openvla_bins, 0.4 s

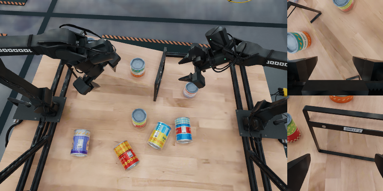R 158 -104 757, -77 23 59, 8 -89 45, 79. L -145 -68 700, 26 24 94, -71 71 2, 79. Camera 810, 2 -45 -89

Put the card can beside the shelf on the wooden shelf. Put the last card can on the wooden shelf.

156 141 142 128 134 133 255 152 167 129 158 123 177 253
